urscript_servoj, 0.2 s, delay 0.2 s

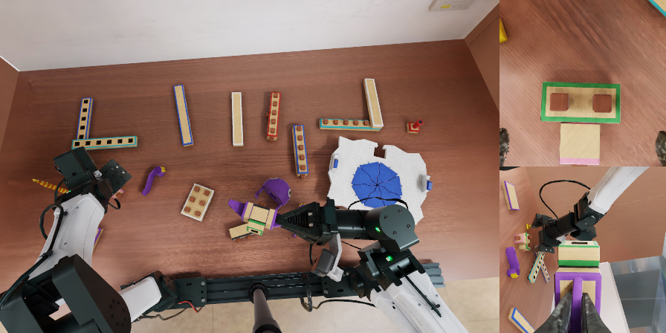R joints 19 34 13 26 -64 -76, 135 -37 259, 10 99 2, 16 -4 99, 5. L joints 25 84 43 -19 -10 -18, 292 419 69, 36 36 -86, 71 -70 1, 91. Camera 72 31 786, 32 -2 -95, -7 -100 0
servoj([0.3334, 0.5898, 0.2248, 0.4467, -1.1226, -1.3335]) # right
rq_move(241) # right
servoj([0.4428, 1.4689, 0.7519, -0.3325, -0.1667, -0.3062]) # left
rq_move(16) # left

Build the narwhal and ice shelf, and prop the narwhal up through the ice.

servoj([0.3337, 0.5883, 0.2297, 0.4447, -1.1212, -1.3328]) # right
rq_move(255) # right
servoj([0.4396, 1.4745, 0.7431, -0.3362, -0.1712, -0.2872]) # left
rq_move(14) # left
